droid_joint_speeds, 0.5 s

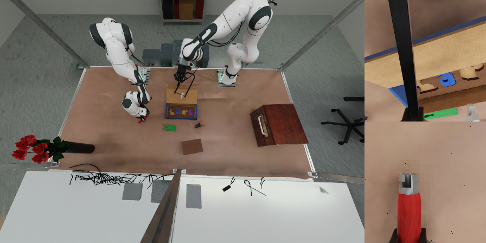R joints 48 26 -29 -131 23 152 -134, 499 -385 38, -1 -2 -100, 72 69 -2, 23. L joints -26 7 -50 -133 68 143 74, 210 -21 213, 54 -22 -81, 39 92 0, 9. Camera 854 35 1063, -31 -2 -95, -2 100 -1

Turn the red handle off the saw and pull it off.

[-0.05, 0.06, 0.06, 0.01, 0.04, 0.05, -0.02, 1.00, 0.00, 0.00, 0.00, 0.00, 0.00, 0.00, 0.00, 1.00]
